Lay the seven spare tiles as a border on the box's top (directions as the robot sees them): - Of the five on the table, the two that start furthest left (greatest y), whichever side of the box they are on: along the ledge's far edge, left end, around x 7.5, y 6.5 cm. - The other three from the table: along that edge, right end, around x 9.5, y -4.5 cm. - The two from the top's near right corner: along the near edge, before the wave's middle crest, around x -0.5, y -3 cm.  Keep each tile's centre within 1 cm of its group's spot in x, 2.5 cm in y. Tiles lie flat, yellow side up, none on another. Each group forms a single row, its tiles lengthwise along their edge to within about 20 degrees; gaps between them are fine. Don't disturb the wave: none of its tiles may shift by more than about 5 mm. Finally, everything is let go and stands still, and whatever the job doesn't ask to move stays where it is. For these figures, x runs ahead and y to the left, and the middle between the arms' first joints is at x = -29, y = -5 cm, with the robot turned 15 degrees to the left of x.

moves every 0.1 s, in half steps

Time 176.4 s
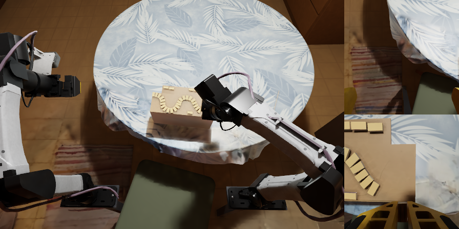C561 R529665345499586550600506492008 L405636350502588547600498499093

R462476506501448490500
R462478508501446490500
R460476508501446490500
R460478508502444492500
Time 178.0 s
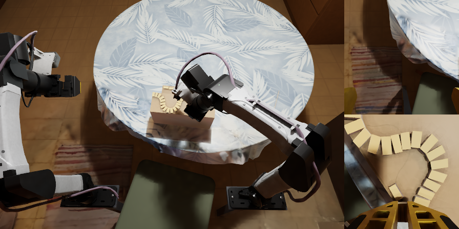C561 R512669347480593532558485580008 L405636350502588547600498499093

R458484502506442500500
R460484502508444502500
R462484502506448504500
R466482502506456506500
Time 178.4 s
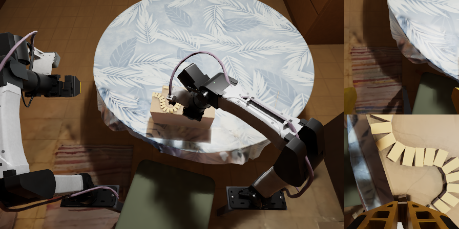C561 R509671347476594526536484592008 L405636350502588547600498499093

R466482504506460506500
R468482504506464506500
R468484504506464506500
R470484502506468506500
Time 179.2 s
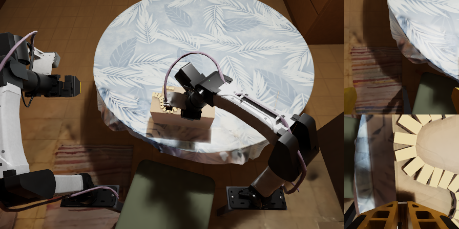C561 R506673347473594521515483597008 L405636350502588547600498499093

R484474503505494510500
R484474505503496510500
R486478505503496510500
R490484503502498506500
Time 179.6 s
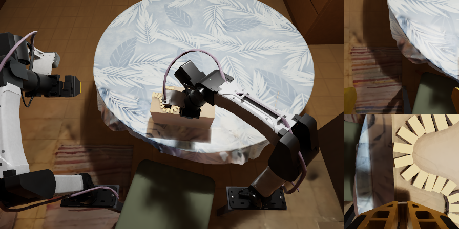C561 R504671348470593521513482598008 L405636350502588547600498499093

R496494498
R498494500
R500496502
R500494502
R500496500
R500496500
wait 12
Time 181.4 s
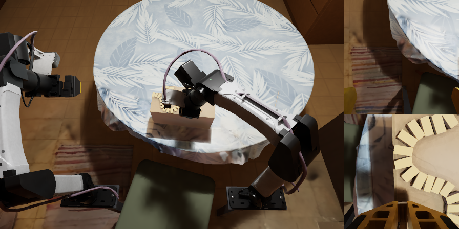C561 R504670348469593521513482598008 L405636350502588547600498499093

hold
R500506502
R498512502496500498500
R500520500494500494500
R498526500492500494500
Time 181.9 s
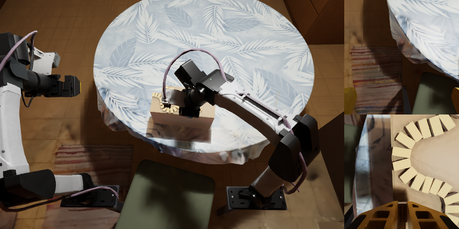C561 R504669348468592522513481597008 L405636350502588547600498499093

R498532500492500492500
R498534500490500493500
R498532500492500492500
R500528498492500492500
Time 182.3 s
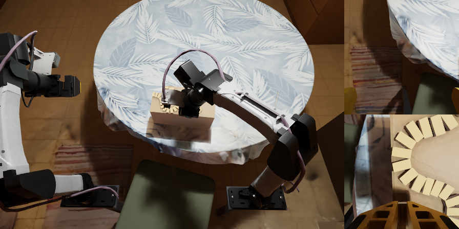C561 R503671348469593521513482598008 L405636350502588547600498499093

R500526498492500492500
R500526500492500494500
R500526500494500494500
R500522498494500494500
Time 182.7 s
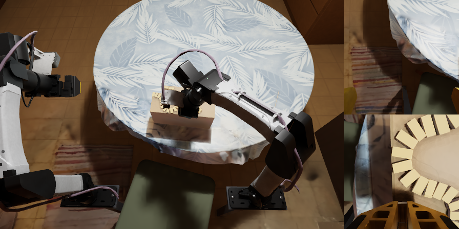C561 R503672348470593519513484598008 L405636350502588547600498499093

R502514498
R502508498
hold
hold
hold
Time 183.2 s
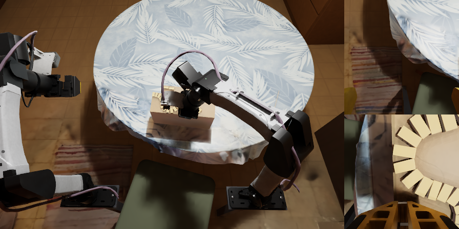C561 R503674348471594518512485598008 L405636350502588547600498499093

R500500500500500500510
R500500500500500500510
R500500500500500500506
hold
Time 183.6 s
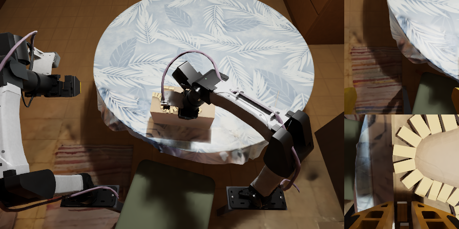C561 R503674348471594518512485598017 L405636350502588547600498499093

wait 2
R502474498506500506506
R506448496513500511506
R508428492517500515500
R509410489521500519500
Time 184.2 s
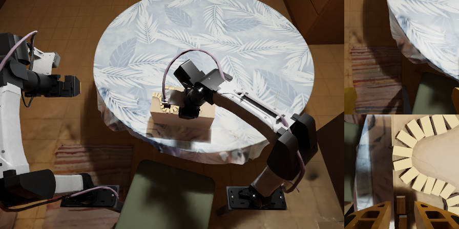C561 R504669348468592522513481597022 L405636350502588547600498499093

R534412500517512517500
R557422513511524513500
R573432522507532512540
R578434527505538512540
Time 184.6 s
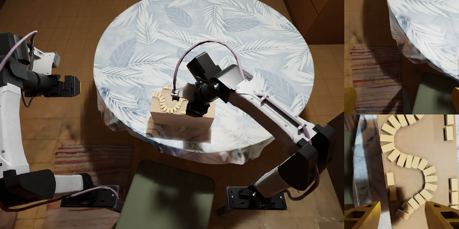C561 R512659349467590528525479595053 L405636350502588547600498499093

R567442522505532512540
R567444520507534512532
R573446516505536512520
R565450512505532510505
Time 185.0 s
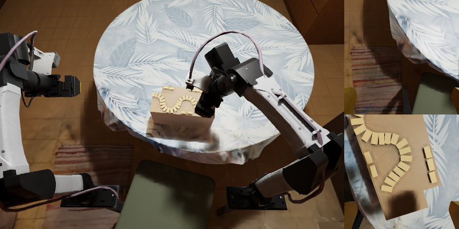C561 R523654352470589533543481589093 L405636350502588547600498499093

R567448510507534510500
R573448508505536510500
R566454506505532510500
R568452506507534510500
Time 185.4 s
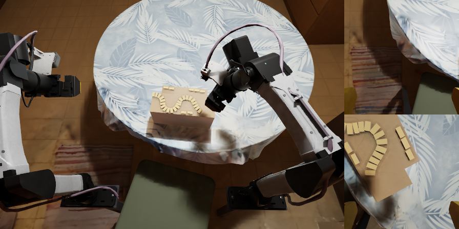C561 R534649354474589538558483580093 L405636350502588547600498499093

R574454500507536510500
R562460498506530508500
R564456496507534510500
R572458492505538510500
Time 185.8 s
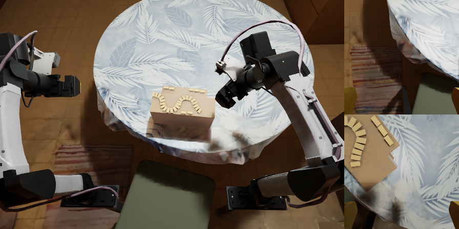C561 R544646354479589541572486568093 L405636350502588547600498499093

R560464492506530508500
R562460490506532508500
R569460486506538508500
R555466489506530508500
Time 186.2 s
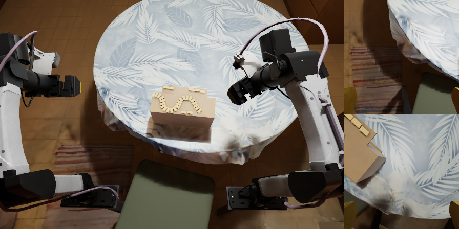C561 R555642353484589544584489553093 L405636350502588547600498499093

R557466485508532508500
R565466482506538508500
R577464477505546510500
R577464475507546510500
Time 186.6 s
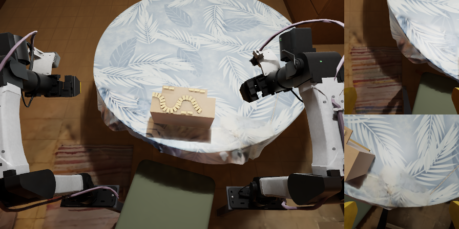C561 R566639351490588546593492535093 L405636350502588547600498499093

R553470481508532506500
R545474481508530506500
R543478481506530506500
R547478481506530506500
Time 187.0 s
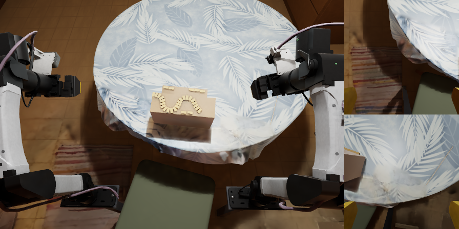C561 R574638349495588547598495518093 L405636350502588547600498499093

R533478484506522504500
R527480486506518502500
R525482486506516502500
R527484486506516502500
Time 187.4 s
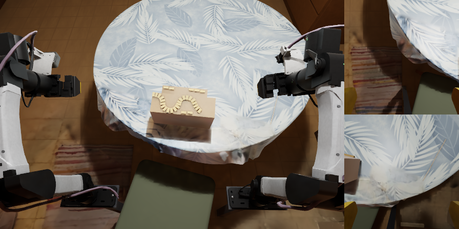C561 R578637348498588547600497509093 L405636350502588547600498499093

R525484486508516502500
R521482487508514502500
R519484487508514502500
R519486489506514502500
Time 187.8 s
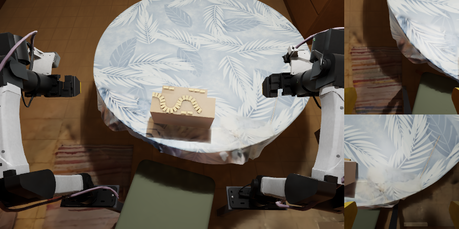C561 R581636347501588548600498502093 L405636350502588547600498499093

R515486489506510500500
R512486491506508500500
R508488492506504498500
R506488492506504498500
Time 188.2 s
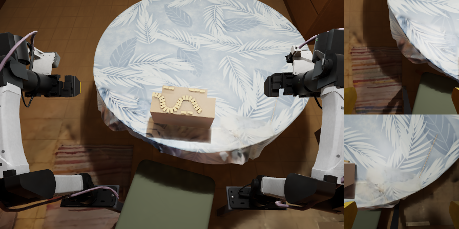C561 R582636347502588548600499499093 L405636350502588547600498499093

R506488492506502498500
R504486492506502498500
R504488494
R502494498
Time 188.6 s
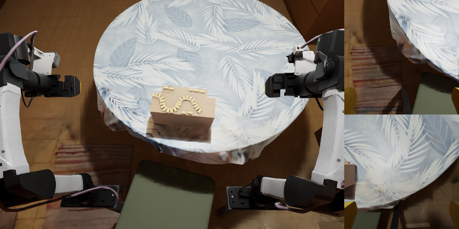C561 R582635346502587550600498498093 L405636350502588547600498499093

hold
hold
hold
hold
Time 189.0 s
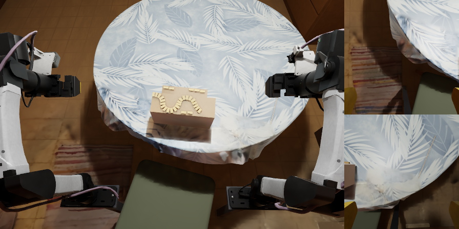C561 R582635346502587550600498498093 L405636350502588547600498499093

hold
hold
hold
hold
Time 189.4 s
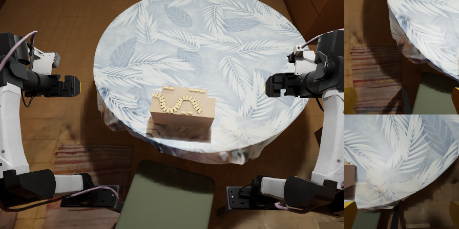C561 R583635346503586550600498498093 L405636350502588547600498499093

hold
hold
hold
hold
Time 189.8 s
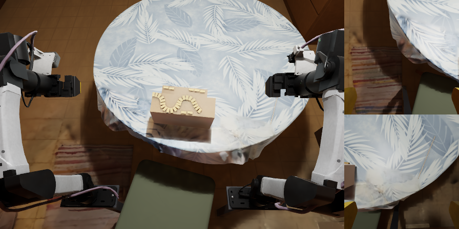C561 R583635346503586550600498498093 L405636350502588547600498499093

done
